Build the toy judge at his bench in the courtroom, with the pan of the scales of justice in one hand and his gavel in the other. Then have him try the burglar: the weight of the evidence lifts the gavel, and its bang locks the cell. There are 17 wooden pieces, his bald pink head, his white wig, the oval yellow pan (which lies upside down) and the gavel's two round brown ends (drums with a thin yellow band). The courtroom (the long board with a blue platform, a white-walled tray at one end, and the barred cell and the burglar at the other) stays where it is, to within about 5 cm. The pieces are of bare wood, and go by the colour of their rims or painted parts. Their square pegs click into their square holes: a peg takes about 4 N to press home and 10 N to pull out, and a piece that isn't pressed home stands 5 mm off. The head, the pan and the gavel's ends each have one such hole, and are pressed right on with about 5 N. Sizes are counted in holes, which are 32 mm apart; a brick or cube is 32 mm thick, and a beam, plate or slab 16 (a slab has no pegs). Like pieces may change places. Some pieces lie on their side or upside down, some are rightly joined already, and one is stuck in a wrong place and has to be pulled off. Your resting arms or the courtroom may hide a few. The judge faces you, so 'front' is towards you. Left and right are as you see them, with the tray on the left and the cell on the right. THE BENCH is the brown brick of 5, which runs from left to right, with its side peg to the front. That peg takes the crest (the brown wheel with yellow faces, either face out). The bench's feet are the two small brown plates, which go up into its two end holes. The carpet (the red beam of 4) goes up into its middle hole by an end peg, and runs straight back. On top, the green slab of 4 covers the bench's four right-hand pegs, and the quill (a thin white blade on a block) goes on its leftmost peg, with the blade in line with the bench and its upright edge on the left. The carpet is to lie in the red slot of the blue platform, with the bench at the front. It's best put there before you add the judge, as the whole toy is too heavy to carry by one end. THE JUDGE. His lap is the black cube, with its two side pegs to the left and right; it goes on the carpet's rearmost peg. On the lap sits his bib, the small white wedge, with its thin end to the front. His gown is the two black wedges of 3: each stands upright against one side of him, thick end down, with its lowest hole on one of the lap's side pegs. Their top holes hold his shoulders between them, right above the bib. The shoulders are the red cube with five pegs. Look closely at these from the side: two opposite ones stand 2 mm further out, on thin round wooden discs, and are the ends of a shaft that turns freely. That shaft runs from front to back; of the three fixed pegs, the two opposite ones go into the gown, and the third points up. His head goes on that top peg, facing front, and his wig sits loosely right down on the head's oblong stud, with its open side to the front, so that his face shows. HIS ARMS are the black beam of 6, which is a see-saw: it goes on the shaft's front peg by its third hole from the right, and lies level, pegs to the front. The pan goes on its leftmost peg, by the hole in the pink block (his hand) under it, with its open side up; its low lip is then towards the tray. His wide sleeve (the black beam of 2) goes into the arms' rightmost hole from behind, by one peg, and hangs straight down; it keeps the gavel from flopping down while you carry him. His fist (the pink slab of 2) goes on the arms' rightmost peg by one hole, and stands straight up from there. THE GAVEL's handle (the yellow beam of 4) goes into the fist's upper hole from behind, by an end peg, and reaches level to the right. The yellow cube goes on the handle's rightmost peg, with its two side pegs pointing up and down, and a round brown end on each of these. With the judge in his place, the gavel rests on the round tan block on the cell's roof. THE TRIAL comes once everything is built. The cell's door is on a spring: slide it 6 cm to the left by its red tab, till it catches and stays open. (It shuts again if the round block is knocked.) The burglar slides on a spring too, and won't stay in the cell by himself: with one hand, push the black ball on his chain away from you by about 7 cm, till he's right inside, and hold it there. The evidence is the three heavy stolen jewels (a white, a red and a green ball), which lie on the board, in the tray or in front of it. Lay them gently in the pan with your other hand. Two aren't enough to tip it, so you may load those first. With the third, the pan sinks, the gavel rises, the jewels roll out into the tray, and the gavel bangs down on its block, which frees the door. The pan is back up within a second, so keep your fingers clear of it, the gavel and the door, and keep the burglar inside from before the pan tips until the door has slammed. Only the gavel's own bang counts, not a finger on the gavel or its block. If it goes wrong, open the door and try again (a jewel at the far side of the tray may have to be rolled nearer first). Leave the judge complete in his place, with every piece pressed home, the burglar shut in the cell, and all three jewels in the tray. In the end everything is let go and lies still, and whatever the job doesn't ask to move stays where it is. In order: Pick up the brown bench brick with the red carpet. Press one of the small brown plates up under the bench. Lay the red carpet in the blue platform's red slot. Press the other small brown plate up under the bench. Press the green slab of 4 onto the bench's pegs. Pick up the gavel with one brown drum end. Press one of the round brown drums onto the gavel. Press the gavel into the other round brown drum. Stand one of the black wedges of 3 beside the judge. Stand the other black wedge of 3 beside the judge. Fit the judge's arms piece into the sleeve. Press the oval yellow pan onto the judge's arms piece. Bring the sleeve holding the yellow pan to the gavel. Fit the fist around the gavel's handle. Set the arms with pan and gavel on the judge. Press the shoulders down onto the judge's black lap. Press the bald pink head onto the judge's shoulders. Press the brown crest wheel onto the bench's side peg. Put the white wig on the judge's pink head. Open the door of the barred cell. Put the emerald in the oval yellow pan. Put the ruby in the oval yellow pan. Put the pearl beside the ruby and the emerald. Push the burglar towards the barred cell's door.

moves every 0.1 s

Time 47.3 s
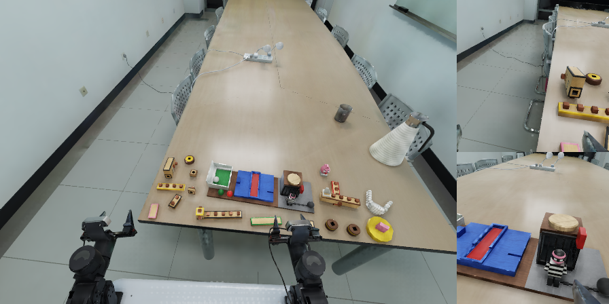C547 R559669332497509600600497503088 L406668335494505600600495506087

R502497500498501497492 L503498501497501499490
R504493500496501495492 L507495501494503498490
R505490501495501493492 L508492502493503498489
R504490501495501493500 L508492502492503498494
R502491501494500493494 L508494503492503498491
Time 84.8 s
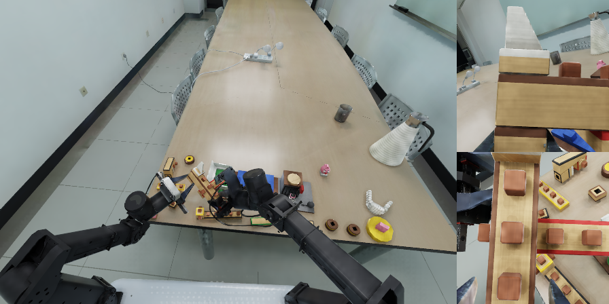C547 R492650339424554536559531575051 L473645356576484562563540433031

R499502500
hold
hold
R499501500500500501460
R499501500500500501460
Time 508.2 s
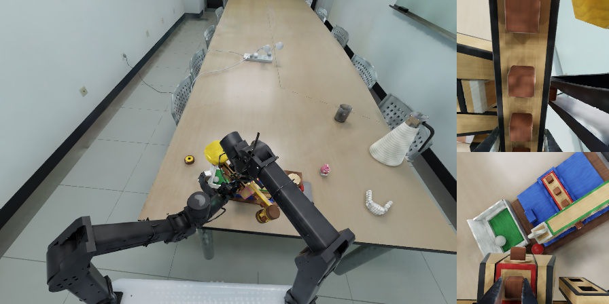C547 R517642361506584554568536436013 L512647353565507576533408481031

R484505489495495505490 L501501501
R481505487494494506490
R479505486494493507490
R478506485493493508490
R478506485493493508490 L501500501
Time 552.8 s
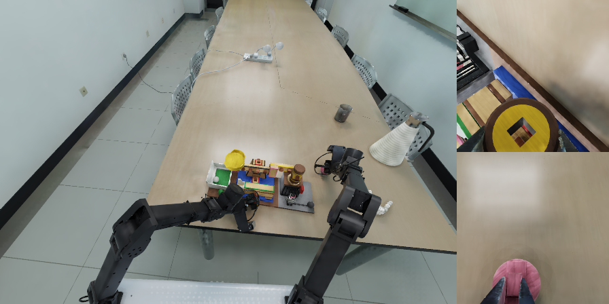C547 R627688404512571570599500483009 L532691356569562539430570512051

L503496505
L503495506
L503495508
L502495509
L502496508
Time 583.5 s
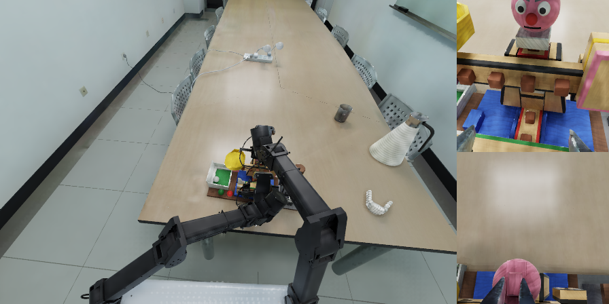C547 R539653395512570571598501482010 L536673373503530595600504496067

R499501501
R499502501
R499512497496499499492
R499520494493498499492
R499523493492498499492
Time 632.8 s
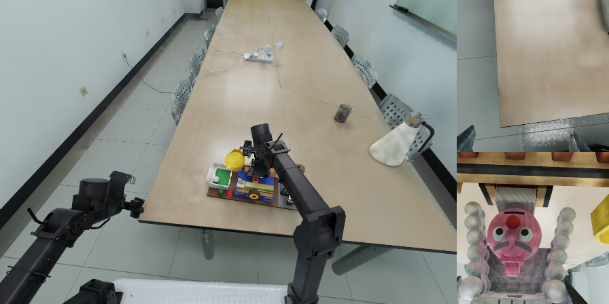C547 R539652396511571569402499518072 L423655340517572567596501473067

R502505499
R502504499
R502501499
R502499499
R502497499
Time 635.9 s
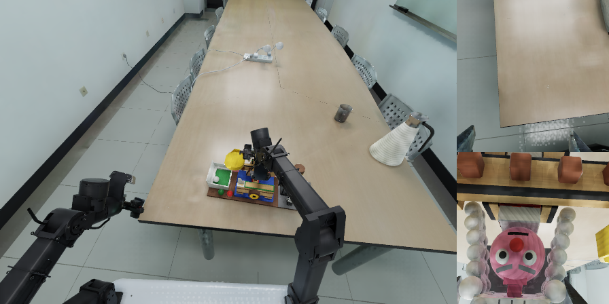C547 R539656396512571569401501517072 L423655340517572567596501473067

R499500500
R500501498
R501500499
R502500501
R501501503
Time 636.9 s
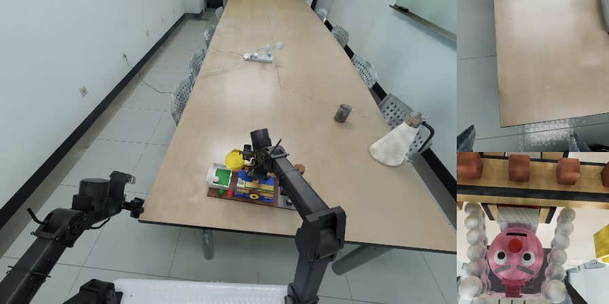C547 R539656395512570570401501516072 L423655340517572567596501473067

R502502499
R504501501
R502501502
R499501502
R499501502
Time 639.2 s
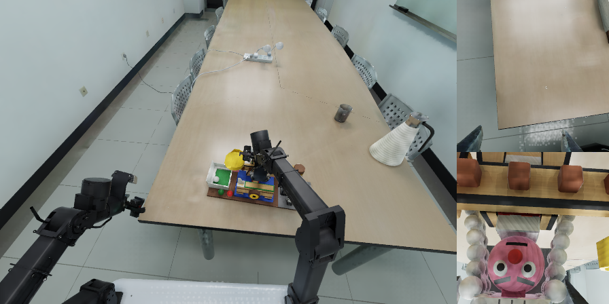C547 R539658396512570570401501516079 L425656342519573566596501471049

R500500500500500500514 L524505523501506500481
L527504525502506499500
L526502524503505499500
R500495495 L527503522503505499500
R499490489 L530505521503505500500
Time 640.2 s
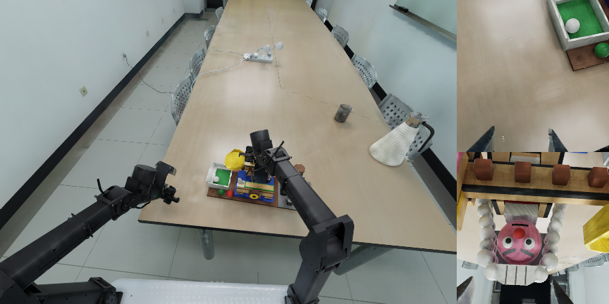C547 R538651389512570570401501516051 L452665358532572561588502452038

R498486485500501501490 L522505511502503499500
R505490490499503504463 L522505509502503499500
R512491492499506507465 L528508509503504499500
R515489491499507509478 L535512510502505499500
R509491493500505507495 L523506508502503499500
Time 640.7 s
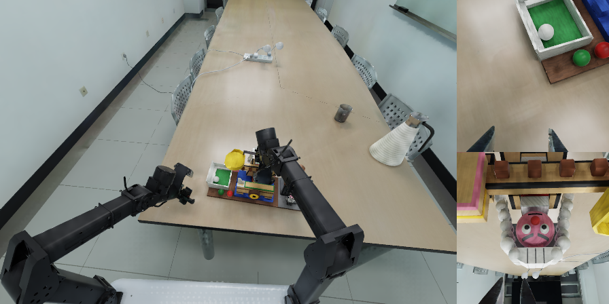C547 R542647385512572569403494523011 L465672361537572559584502445038

R509496496500505508489 L522506507502503499500
R514498499499506511490 L528509506503504499500
R519499500499508512500 L535514505502505499500
R512499499500506509500 L524508504502503499500
R510498499500506510500 L522507504502502499500
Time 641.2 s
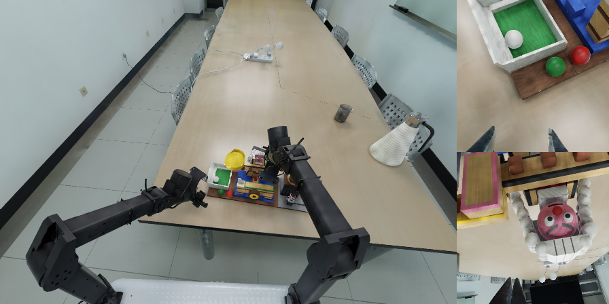C547 R549647385509573567407482533000 L477678362541571557579503439038

R515497499500507512500 L527510503502503499500
R518498500500508513500 L530514501502504499500
R521497499500510515500 L527515505502503498500
R523496499501511517500 L523515511502502498500
R527496498501513519500 L517513514
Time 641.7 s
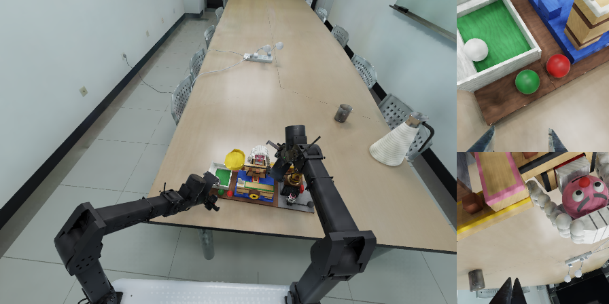C547 R561647386505575566420464548000 L489687364545571555576503435038

R528496498501513519500 L512510513
R526497497501513520500 L507502508
R524497496502513520500 L504498504
R522498496502513520500 L502496503
R521498496502512520500 L502496503
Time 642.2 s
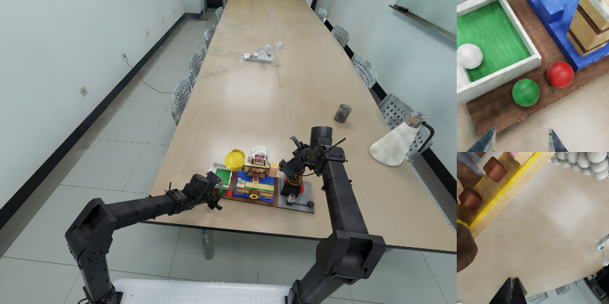C547 R575647384500574567446444563000 L491690366545571555576503435038

R519499496503512520500 L501496502
R518500495503512520500 L501497502
R516501495503512520500 L501497502
R515501495503512520500 L501497501
R514502494503513520500 L501497501
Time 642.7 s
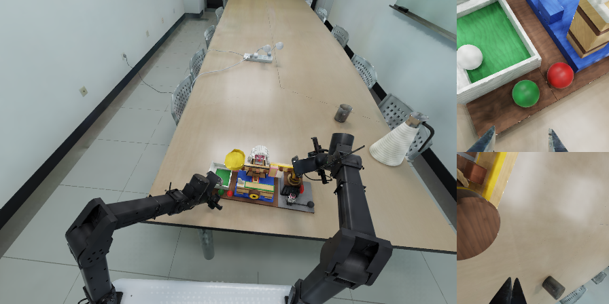C547 R586650382494572569479431569000 L491690366545570555576503435038

R513503493504512520500 L501497502
R511504493504512520500 L501497502
R509505494504512521500 L501497501
R508506493504512521500 L501497501
R506507493504512521500 L501497502
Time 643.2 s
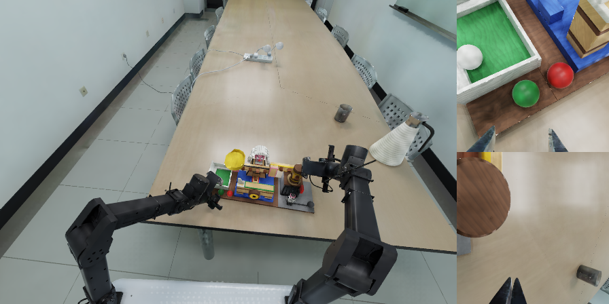C547 R593655378490567574515428568000 L491690366545570555576503435038

R504508492504511521500 L501497502
R502509491504511521500 L501497501
R500511490504511521500 L501497501
R499512490503511521500 L501497502
R498512489503510521500 L501497502
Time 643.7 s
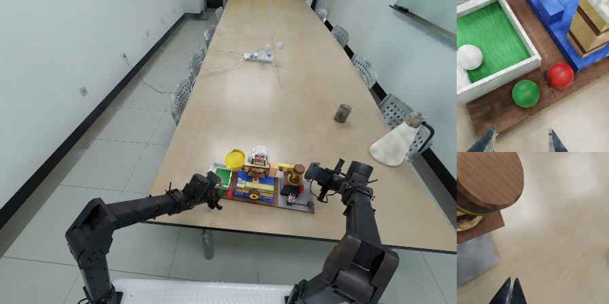C547 R596663372487562578549436559000 L491690366545570555576503435038

R497512488504510522500 L501497502
R496512487504510522500 L501497501
R495512487503509522500 L501497501
R493511487503508521500 L501497501
R492511486503508520500 L501497501
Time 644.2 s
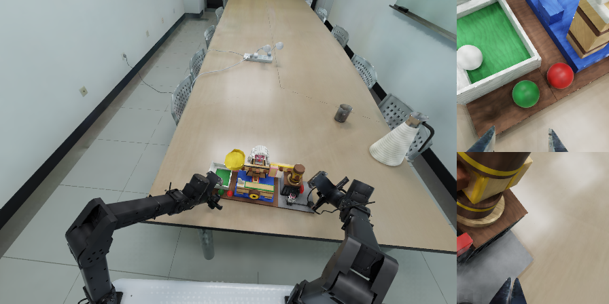C547 R595671365483556581574453548000 L491690366545570555576503435038

R487510490503506516500 L500497502
R483510495503504513500 L500497502
R480507500503501508500 L501498501
R480505503502500504500 L501498501
R483500504 L501498501
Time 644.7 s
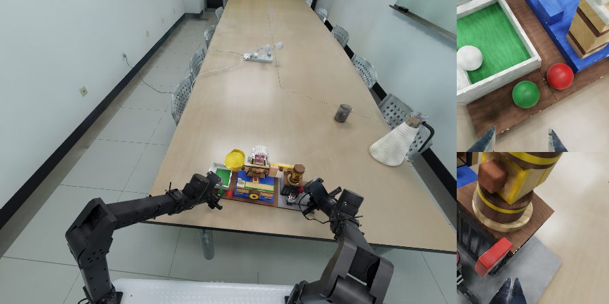C547 R588678363481552583584465541000 L491690366545570555576503435038

R487498503 L501498501
R485497504 L501498501
R482497504 L500498501
R480497504 L500498501
R478497504 L501498501
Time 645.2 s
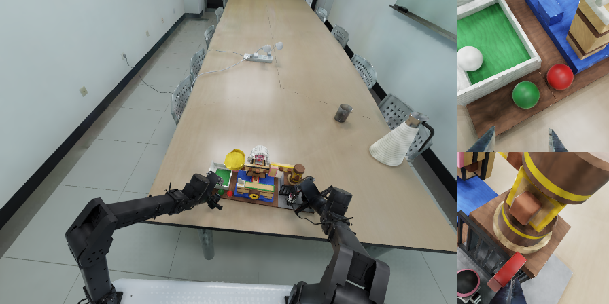C547 R581678364482552584584464541000 L491689366545570555576503435038

R478497504 L501498501
R478497504
R478497504
R478497504
R481497503
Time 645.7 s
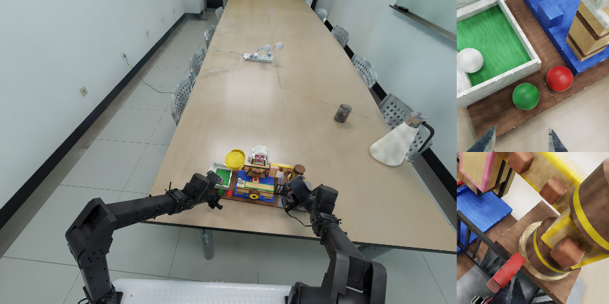C547 R573678366484552584584463539000 L491689366545570555576503435038

R481497503501497502500
R485497502501497503500
R491497501501498502500
R495497500
R496497500
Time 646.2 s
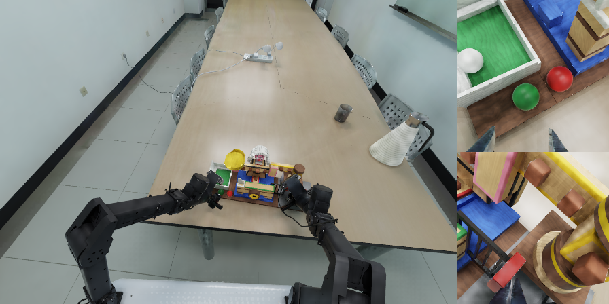C547 R570678366482552584584464540000 L491689366545570555576503435038

R500497499
R505497499
R508498498501498502500
R507498498501497502500
R507498498501497501500
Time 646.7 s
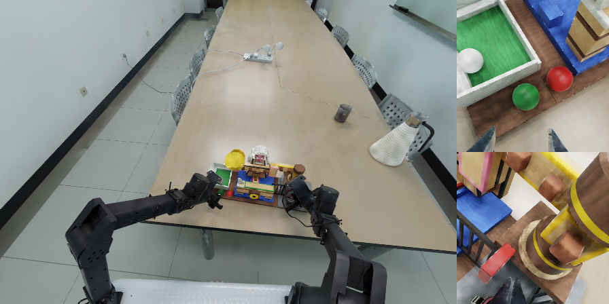C547 R574678365483551584585465539000 L491689366545570555576503435038

R502498499
R500497499
R502497499
R504496499
R503496499
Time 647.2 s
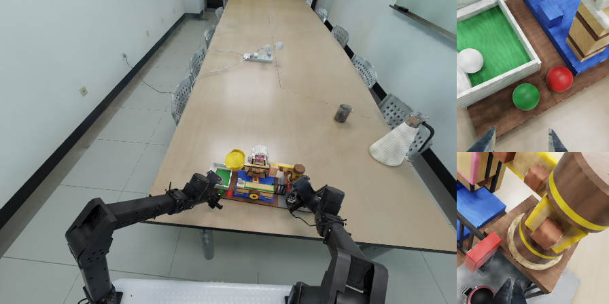C547 R577677365482551584585464539000 L491689366545570555576503435038

R502496499
R500497499
R498498500
R496499500
R496498501
R496498501
R496498500
R496498500
R496498500
R496498500
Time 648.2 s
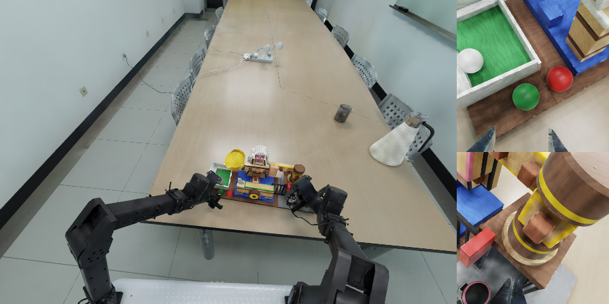C547 R578677365482551584585464540000 L491689366545570555576503435038

R496498500
R497498500
R498498501
R499499501
hold
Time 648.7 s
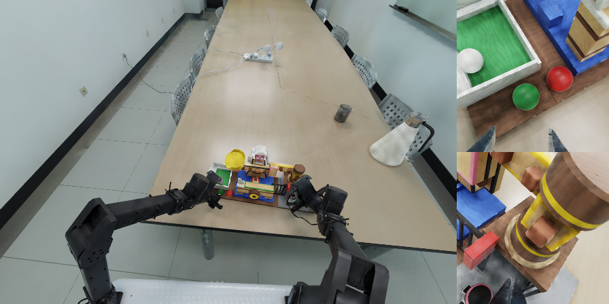C547 R578676365480551584584465541000 L491689366545570555576503435038

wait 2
L504507504
L508513508
L507511507
L506508507
L507506509
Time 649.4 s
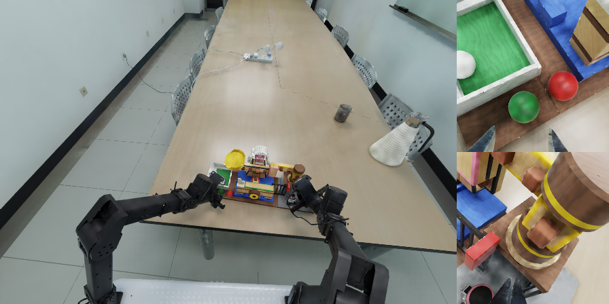C547 R577677365480551584584465541000 L494694369545570555576503435038

L507508508
L506507506
L505505506
L504504506
L504503505
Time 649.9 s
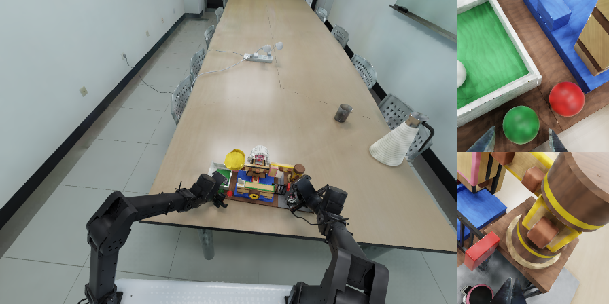C547 R577676365480551584584465541000 L496697372545570555576503435038

L504504504
L504504505
L503503504
L502501503
L501500502
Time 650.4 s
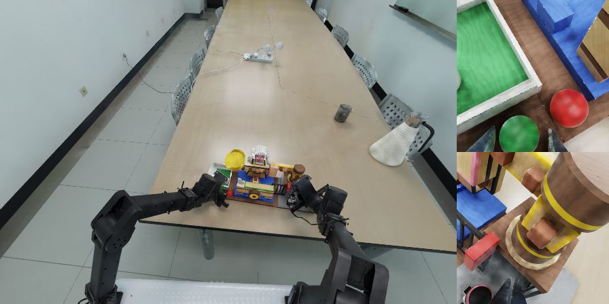C547 R577676365480550584584465541000 L497699373545570555576503435038

hold
hold
hold
L500500501501500500462
L500500500501500500462
L500500499500500500473
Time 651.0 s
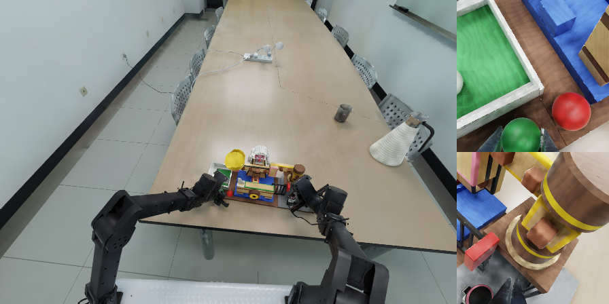C547 R577676365480550584584465541000 L497699374545570556576503435027

L500500499500500500473
L500500499500500500473
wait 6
R511498497 L500490500
R521496495 L500481500
R524509487495499502500 L499470500
R519523480491497505500 L500464501
R512526479491496506500 L500470500
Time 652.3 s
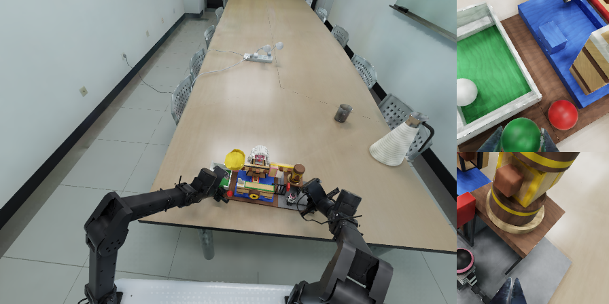C547 R587680360478554581585470543000 L497689374545569556576503435027

R509525477493496507500 L495473502500501500490
R509524475494496509500 L490472505499502500490
R510526471494496511500 L488467508500503500490
R504518480495497509500 L491477506
R501512483498498509500 L490477504500504500490
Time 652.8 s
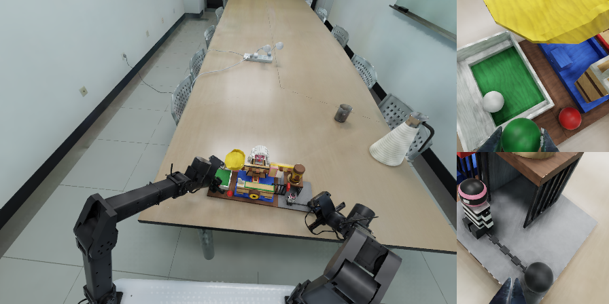C547 R592689351468557576586484548000 L493678377546570555575503434027

R502510482500499510500 L487472505499505500490
R504513477499499512500 L484462507500506499490
R499510483499499510500 L488471506501504499490
R498508495500499507500 L499475507501508499490
R500508503501499506500 L506472511501512498490
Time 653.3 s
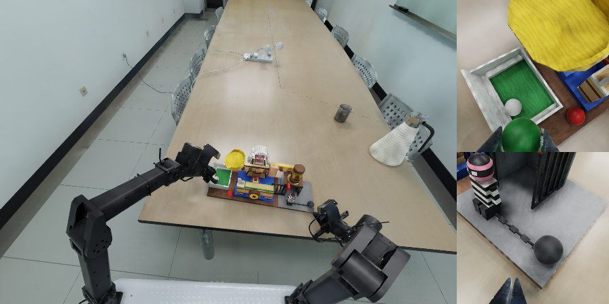C547 R594694345461552576587494549000 L490664381552568552569502428027

R502509505500500506500 L510468514502514497490
R501507508500500504500 L514475516502515497490
R500506511 L523481515502517496490
R499504509 L520489510502515497490
R499502503 L524492508503516497490
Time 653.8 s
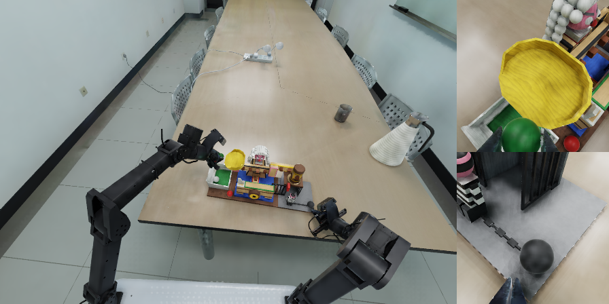C547 R595697350460551576587495549000 L498654390566562542552502414027

R498501499 L529491512505518495490
R498501498 L521495507503514496490
R498502498 L518500503503514496490
R497502498 L522498504505517495490
R497501498 L524504504506518494490
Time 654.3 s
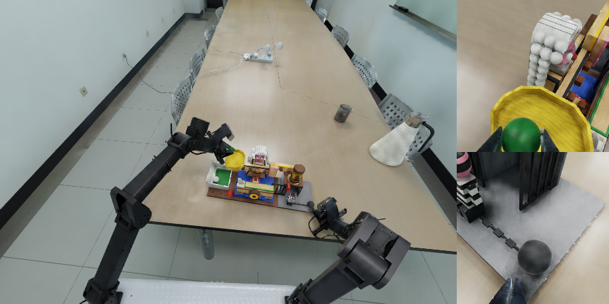C547 R596697350460551576587495549000 L509652395579553530531507405027

R497501498 L520515499504517495490
R497501498 L511517498502511497490
R497502498 L504514497501506498490
R498501498 L501510499502503498490
R498501498 L501501499503502497490
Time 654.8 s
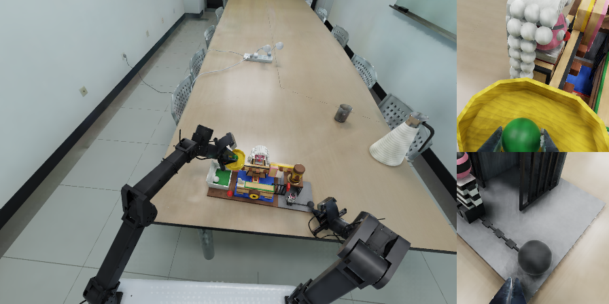C547 R596697350460551576587496549000 L513664395583552521520506402027

R497502498 L501493499503502497490
R498501498 L501493498502501497490
R498501498 L501497498
R498501498 L501499498
R498501498 L501499498
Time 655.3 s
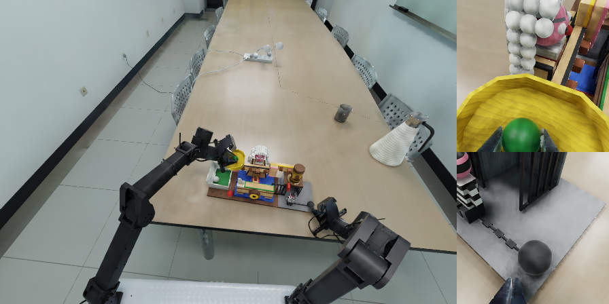C547 R596697350460551576587496549000 L513665395584550522520508402027

R498501498 L501498498
R498501498 L500498498
R498501498 L500498498
R498501498 L500496498
R499501499 L500496498
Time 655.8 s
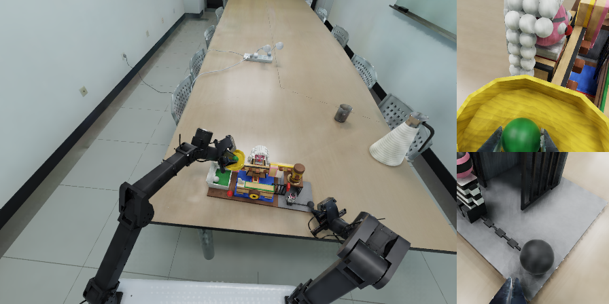C547 R595697350459551576587497549000 L513666395584549522520509402027

L500496498500501500514
L500496497500501500512
L500497498499501500509
L500498498
L500498498
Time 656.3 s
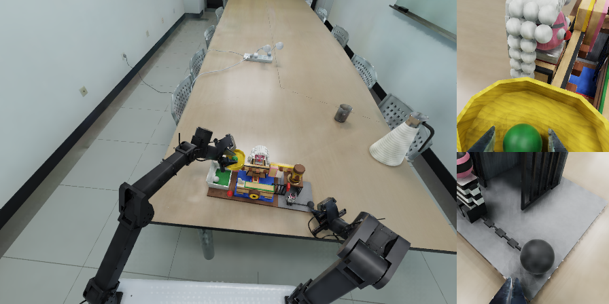C547 R595697350459551576587497549000 L513664395584549522520509402038

L500501498
L500501498
L500500498
L500500498
L500501498
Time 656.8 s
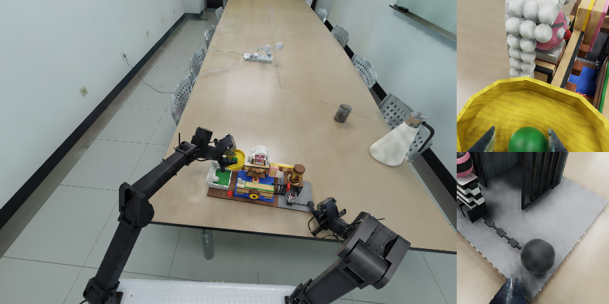C547 R595697349459551576587497549000 L513665395584549522520509402038

L500501498
L500500498
L500500498
L500501498
L500501498
L500500498
L500500498
L500500498
L500501498
L500501498
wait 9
L500491500
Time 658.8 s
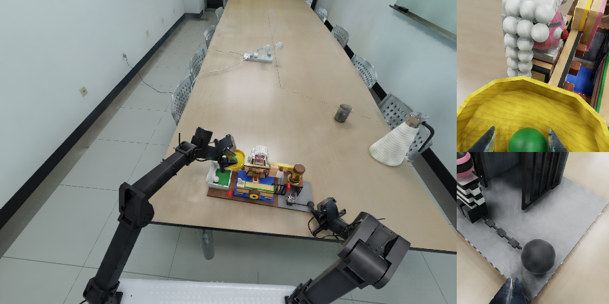C547 R595697349459551576587497549000 L513664395584549521519508402038

L500482500
L494475499500498500500
L488475497499497501500
L476486493498493502500
L466491490499489502500
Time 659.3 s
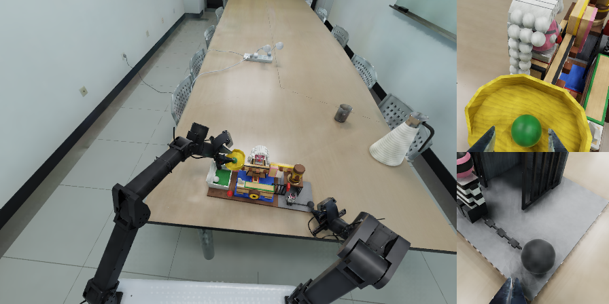C547 R595697349459551576587497549000 L507659392582552522523505403038

L465492492501487501500
L472501490501488500500
L478511484500488501500
L483513485500489501500
L490515484501490500500
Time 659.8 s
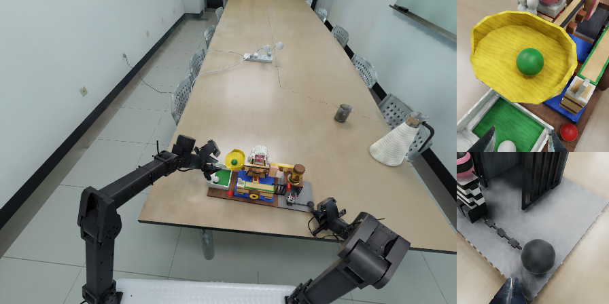C547 R595697349459551576587497549000 L495664384576556534539503408038

L495518482502490500500
L497521480501490500500
L500521480501490499500
L502519481502490498500
L502520481502490498500
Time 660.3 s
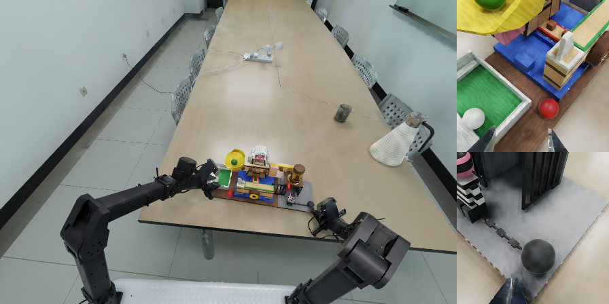C547 R595697349459551576587497549000 L494678371570557542550502413038

L502509490502493498500
L500508490502492498500
L498510487502492498500
L498514485502492498500
L499507491502494498500
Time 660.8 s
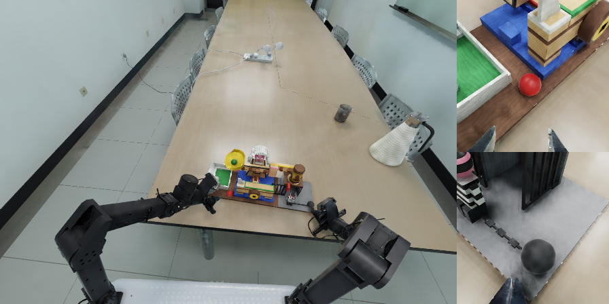C547 R595697349459551576587497549000 L494686362567557547557501418038

L503504500503495498500
L506504504503496498500
L506507504502496499500
L505509502501497500500
L503504503
